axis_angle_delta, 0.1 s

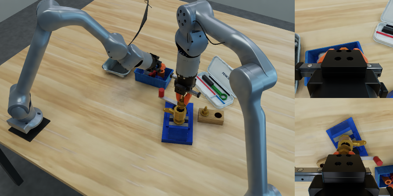R 225 -108 179, 0 0 -100, 13 99 0, 20. L 447 78 93, 74 -13 -67, -17 -99 0, 40. Camera -380 -279 863, 61 30 -74, 45 -89 0

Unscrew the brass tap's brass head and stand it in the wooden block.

right position: 0.9 -2.8 0.8; rotation: 0.00 0.00 -1.00 9.3; gripper: 0.0
left rotation: -0.16 0.20 -0.97 0.1; gripper: 4.1
